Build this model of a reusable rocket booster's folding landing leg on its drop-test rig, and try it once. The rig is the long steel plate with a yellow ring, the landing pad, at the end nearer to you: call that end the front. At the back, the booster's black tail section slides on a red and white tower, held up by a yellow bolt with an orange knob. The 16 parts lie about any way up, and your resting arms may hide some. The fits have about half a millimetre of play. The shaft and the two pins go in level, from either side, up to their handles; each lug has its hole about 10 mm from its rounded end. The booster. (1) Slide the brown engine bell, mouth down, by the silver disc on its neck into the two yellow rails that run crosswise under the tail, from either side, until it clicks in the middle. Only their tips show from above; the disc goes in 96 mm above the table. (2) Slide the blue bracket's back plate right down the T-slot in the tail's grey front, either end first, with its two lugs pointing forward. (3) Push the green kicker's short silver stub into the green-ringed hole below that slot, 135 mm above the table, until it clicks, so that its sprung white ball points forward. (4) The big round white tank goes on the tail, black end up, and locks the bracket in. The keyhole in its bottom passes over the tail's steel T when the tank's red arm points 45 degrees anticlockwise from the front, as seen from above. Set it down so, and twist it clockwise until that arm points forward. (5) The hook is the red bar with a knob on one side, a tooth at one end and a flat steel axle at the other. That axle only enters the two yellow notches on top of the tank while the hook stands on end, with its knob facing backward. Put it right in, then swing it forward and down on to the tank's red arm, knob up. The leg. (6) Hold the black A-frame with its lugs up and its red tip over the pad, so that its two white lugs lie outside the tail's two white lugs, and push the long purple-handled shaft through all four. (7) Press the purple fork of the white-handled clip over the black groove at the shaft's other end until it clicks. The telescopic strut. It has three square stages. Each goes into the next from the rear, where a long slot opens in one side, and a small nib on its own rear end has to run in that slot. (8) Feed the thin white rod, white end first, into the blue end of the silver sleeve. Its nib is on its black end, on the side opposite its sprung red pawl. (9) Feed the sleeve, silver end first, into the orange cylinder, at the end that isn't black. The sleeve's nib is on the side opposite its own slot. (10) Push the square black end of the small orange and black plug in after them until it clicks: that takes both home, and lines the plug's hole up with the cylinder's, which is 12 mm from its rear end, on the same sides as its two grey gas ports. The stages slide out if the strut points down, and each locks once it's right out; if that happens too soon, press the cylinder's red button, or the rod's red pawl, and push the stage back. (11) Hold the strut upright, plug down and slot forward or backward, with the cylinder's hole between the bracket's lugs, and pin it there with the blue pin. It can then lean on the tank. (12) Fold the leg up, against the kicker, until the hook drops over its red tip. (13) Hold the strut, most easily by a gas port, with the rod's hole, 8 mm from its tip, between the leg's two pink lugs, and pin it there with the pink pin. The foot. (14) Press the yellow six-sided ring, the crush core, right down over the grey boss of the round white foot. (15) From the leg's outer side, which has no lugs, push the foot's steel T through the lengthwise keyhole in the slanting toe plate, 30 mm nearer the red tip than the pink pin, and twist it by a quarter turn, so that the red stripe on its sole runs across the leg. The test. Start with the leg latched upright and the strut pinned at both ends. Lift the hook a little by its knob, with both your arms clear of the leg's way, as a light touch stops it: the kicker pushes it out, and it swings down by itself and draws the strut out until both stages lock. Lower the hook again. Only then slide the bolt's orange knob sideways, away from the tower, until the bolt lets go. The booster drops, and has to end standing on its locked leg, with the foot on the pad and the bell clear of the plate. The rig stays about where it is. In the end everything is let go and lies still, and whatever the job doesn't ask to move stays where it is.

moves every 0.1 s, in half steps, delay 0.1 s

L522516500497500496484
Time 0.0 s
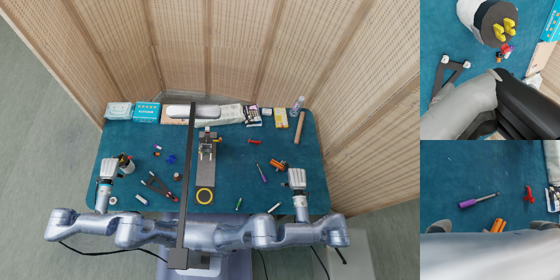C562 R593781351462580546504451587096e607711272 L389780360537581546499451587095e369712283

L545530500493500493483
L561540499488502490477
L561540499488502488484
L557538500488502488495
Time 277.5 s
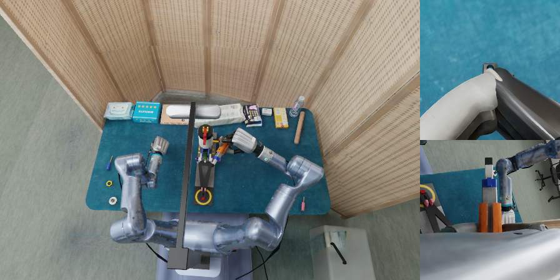C562 R513730362421560486439429536027e576685322 L425810395474595516535494594014e422715339

Re513502492 L537440477506522491491
L518462485503512495491
L522462484505512495491
L535450478507518493491
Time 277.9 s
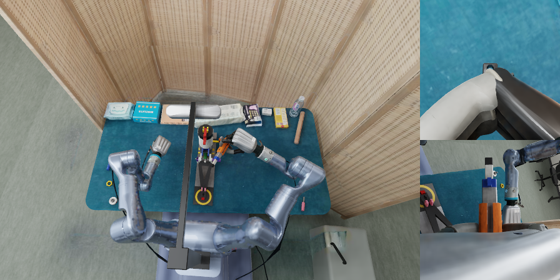C562 R513730362421560486440429536027e578685321 L431799391482596523547488587014e419707339

L538440475506520491491
L522462484505514493491
L521464482505514493491
L530454474507518493491
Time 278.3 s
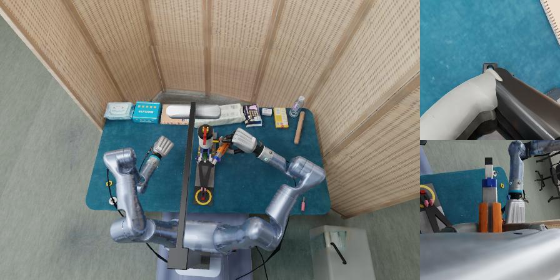C562 R513730362421560486440429535027e578685321 L437790387490596527556482581014e417703338

L535444469506520491491
L521466480503512495491
L521466482505512495491
L534454472507518493491
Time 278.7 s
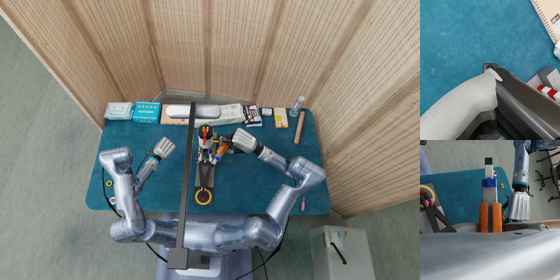C562 R513730362421560486440429535027e578685321 L443782382499595531564477573014e415698337

L537446469508520490491
L523466480505512493491
L523466480505512495491
Re509502494 L533456470507518493491
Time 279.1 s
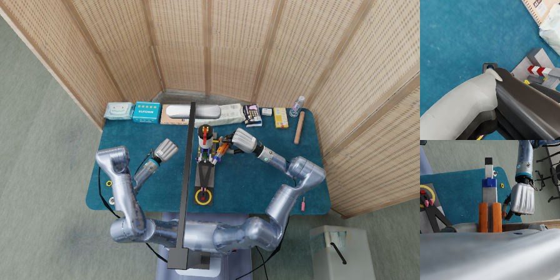C562 R513730362421560486440429535027e578685321 L449774376508594535571470564014e413695337

Re509502494 L538448465508522490491
L521468480505512493491
L521468480505512493491
L533458468507520493491
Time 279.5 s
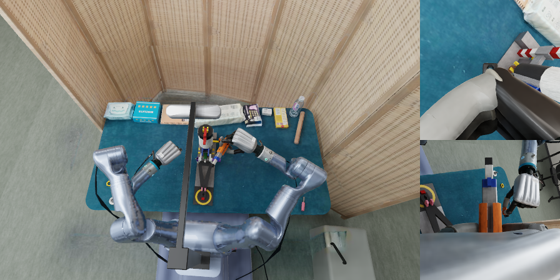C562 R513730362421560486440429536027e579685320 L456765369519591536577463552014e412692336

L538452463508522490491
L522470478505512493491e484488491
L522470478505512493491e482486489
L533460466506518491491
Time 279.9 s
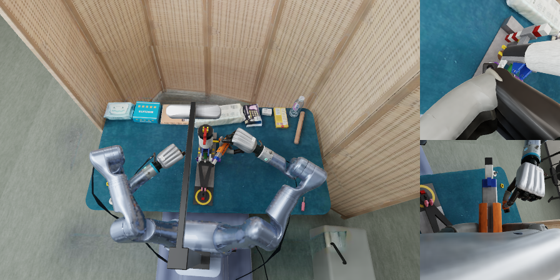C562 R513730362421560486440429535027e579685320 L462759363527589537580458542014e411690335

L540454461508522490491
L536456461508522490491
L537456459508522488491
L536458461508522490491e488486490
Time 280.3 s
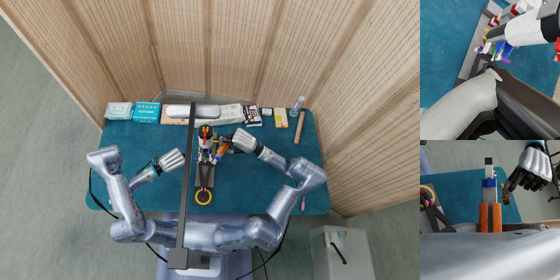C562 R513730362421560486440429535027e579685320 L470750355539585536583450526014e409688333

L538460461508522490491e486486490
L537460459508522488491
L534464462506522489491
L536464461508524488491
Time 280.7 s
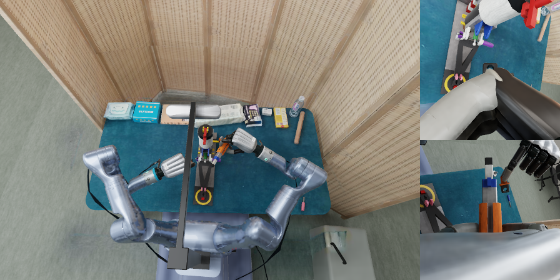C562 R513730362421560486440429535027e579685320 L477743346551580533582444510014e408686332

L541462456510526488491
L534468464508522488491e500496498
L534468464508524488491e500500500
L536470463510524488491
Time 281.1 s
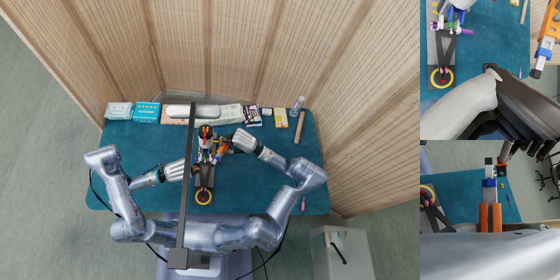C562 R513730362421560486440429535027e579685320 L484736337562574527578437493014e410685333

L531476470508520490491
L528480477508520488491
L526482477508522488491
L525484479508520490491
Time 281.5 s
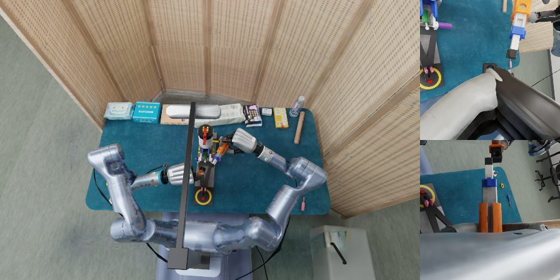C562 R513730362421560486440429535027e579685320 L490733331570568520571433479014e412686334

L518488487507514493491e500506502
L516492499505512493491e496508501
L514496510503508495491
L512498512503506495491
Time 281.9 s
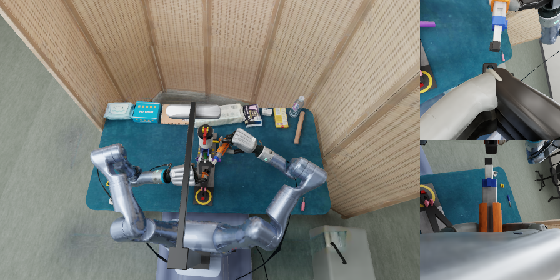C562 R513730362421560486440429535027e579685320 L493731329575564515565431470014e413687335

L512496508503508495491
L514496510505508495491
L514496510505506495491
L509496506503504495491e496506501
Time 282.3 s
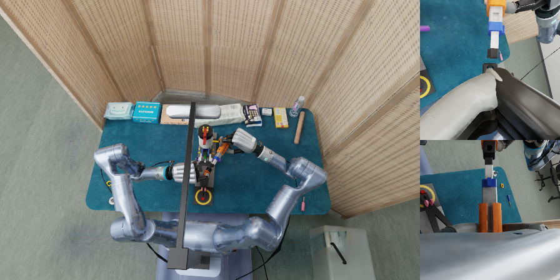C562 R513730362421560486440429535027e579685320 L495732332577562512562430465014e415689336

L506494501e491502497
L502496500
L502496500
L502496500
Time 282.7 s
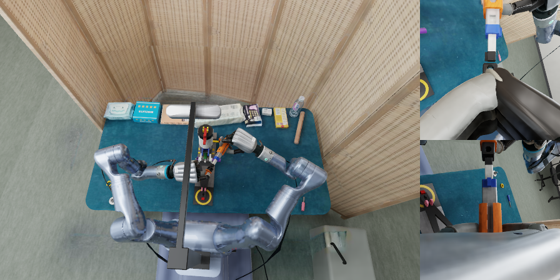C562 R513730362421560486440429535027e579685320 L496731332578562512561429464014e415690336

L502496500
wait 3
L506498511
L514498522
L517500527
L517500527502498500491
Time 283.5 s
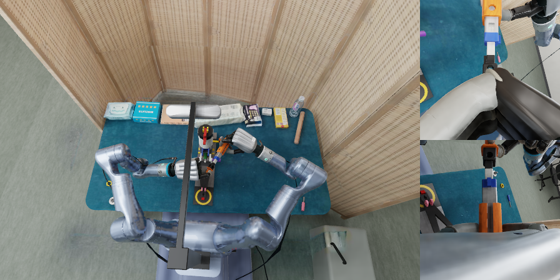C562 R513730362421560486440429535027e579685320 L498731335578561512561429465014e416690336

L517500527
L519502525
L516502524
L514500520504500499491
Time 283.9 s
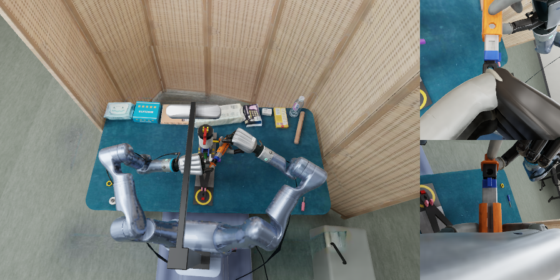C562 R513730362421560486440429536027e579685320 L501731340578561513561429465014e418691337

L511500518
L508502511
L508502509
L508502509
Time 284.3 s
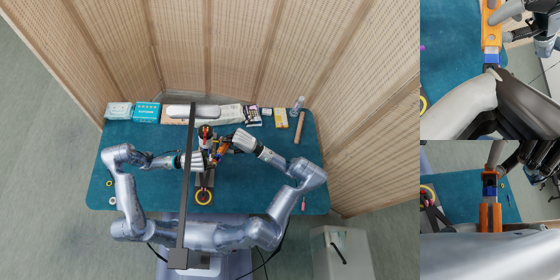C562 R513730362421560486440429536027e579685320 L503731343578560514561429464014e419692337

L508500511500498500491e496504501
L508500513
L506500511
L503502508
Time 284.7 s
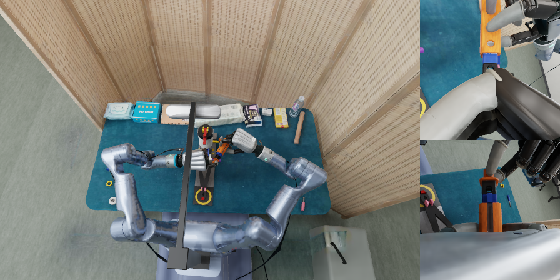C562 R513730362421560486440429535027e579685320 L505731346578560515561429464014e419692338

hold
hold
hold
L503500504
L505500507500502500491
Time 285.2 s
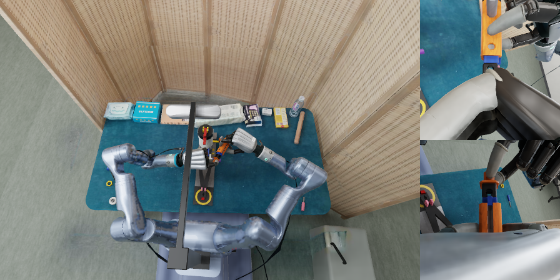C562 R513730362421560486440429535027e579685320 L505731346578560515561429465014e420693338

L505500507
L506500509
L505498507
L505498507
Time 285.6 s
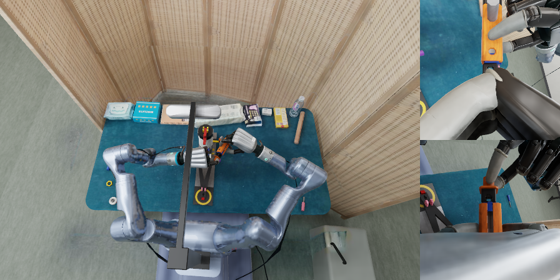C562 R513730362421560486440429535027e579685320 L506731348578560514561429464014e420693338

L505500507
L506500509
L505500507
R498500498 L503500506
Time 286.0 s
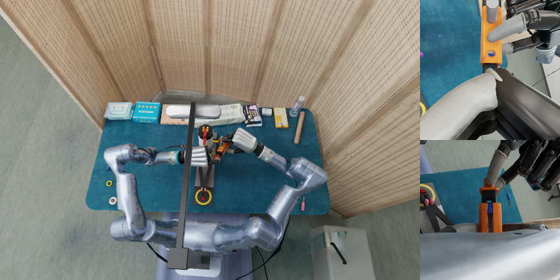C562 R514730362421560487440429536027e579685320 L506731349579560513561429464014e421693338

R495500497 L503498504
R495498497 L503498504
R497498496
R497498496
R497498496
R497498496
R497498496
R497498496
R497500496
R497500496
R497500496
R497498496 L502502502503500504491
R497498496 L502504502506500509491
R497498496 L500504502505500507491
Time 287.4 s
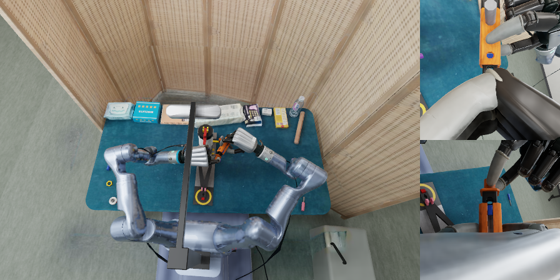C562 R514730362421560487440429536027e579685320 L507731349578561514561430463014e421693338

R498500498 L498504502
L498502502497500496491
L496500503495500493491
L498500500492500491491
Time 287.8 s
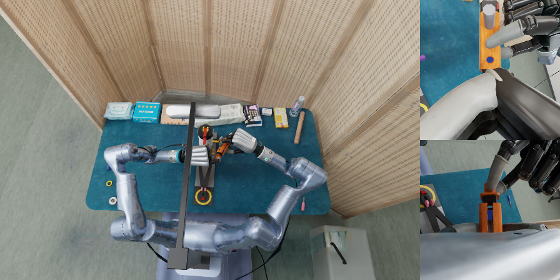C562 R513730362421560486439429536027e579685320 L507731349578561514561431462014e421693338

L500498500494500489491
L500500500497500492491
L502500498
L502500498501500504491
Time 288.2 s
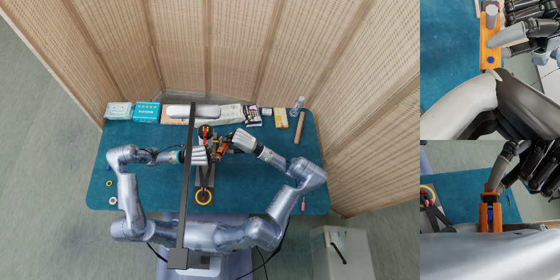C562 R513730362421560486439429535027e579685320 L507731350581557513558426465014e421696339

L502502498504500510491
L500504498503500508491
L498504498
L498504498
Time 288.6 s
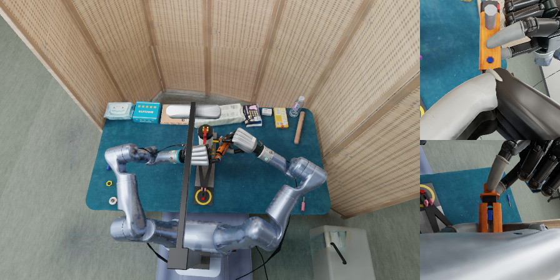C562 R513730362421560486440429536027e579685320 L507730350579560514560429464014e421694338

L498504498
L498504498
L498504498
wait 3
L503500504
L506500509
L506500511
L508500513
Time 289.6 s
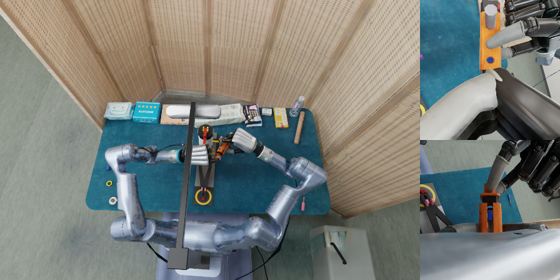C562 R514730362421560486439429536027e579685320 L507731350579560513560429464014e421694338

R497498496 L509498515
R497498496 L509498515
L508500511
L505500505
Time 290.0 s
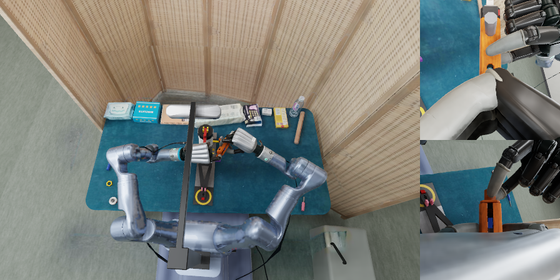C562 R514730362421560486440429536027e579685320 L508731352579560513560429464014e422695339

L503500504
L503500504
L503500504
L503500504
L503500504
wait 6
L503500506
L503500506
L503500506
L503500506
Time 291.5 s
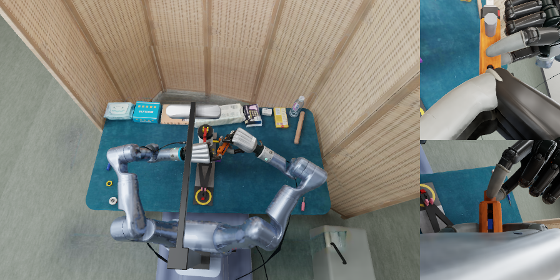C562 R514730362421560487440429536027e579685320 L509731352579560513560429463014e423695339

L503500504
L503500504
L503500504
L503500504
L503500504
L503500504
L503500504
L503500504
L503500504
L503500504
L503500504
L503500504500500500526
L503500504500500500526
L503500504502498500515
L500498502502498500505
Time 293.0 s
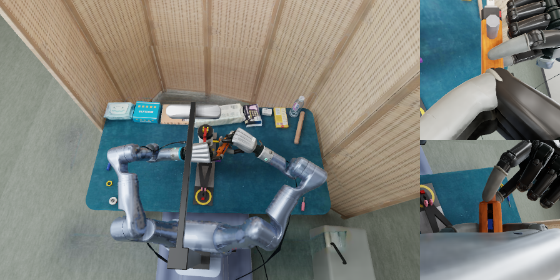C562 R513730362421560486440428535027e579685320 L509731353579560514561429464028e423695339

R503504504
R503502506
R503502506
R503502504 L477480496
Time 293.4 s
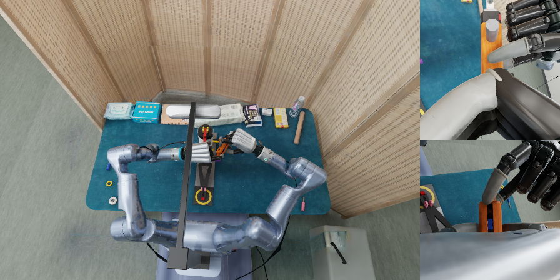C562 R513730361421560485440429535027e579685320 L509731353578560514561429464029e422694338

R502502502 L454462490
L464474492
L487496496
L498504498
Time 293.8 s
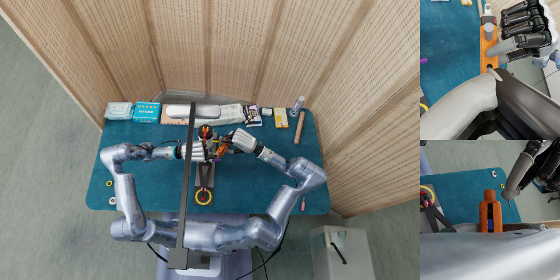C562 R513730362421560486440429535027e579685320 L503726352579560515561429463029e419690337

L498504500
L498504500
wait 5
R501510506513506494490 L479500498493494497500
R500520510524512488490 L459500495487486494500
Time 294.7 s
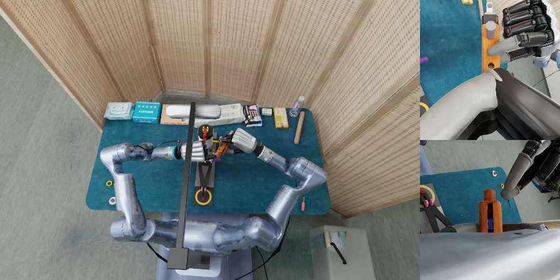C562 R513731363422562491438428533027e579685320 L502727352579560515561429465029e417691337

R499524508524514486490 L447520497478480492500
R499524508524514486490 L445540500474476490500
R499514504515508491490 L465532500483484495500
R498514502513506492490 L466530502483484495500
